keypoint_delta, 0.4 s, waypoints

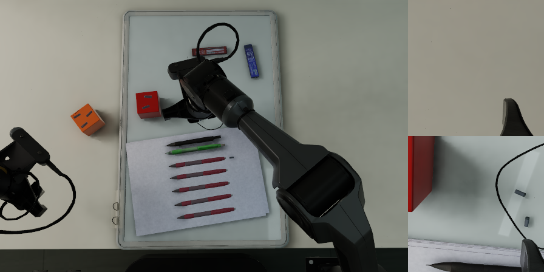R 1 794 208, -1 100 0, 97 1 25, 15. L -343 741 44, 1 100 -1, 75 -1 -66, 40. Camera 865, 1 98 20, 100 -1 0

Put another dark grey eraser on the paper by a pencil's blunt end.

R500503502495500502505500501 L500500500496500503503500497
